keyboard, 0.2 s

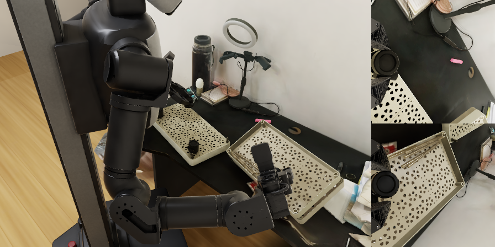R 283 728 691, 29 51 81, 90 -42 -6, 44. L 11 775 1181, 78 62 -7, -8 -1 -100, 40. Camera 886, 0 61 79, 100 0 0

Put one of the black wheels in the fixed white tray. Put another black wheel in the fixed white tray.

R> x44 L> d27 s23 k2 e2 l2 x40
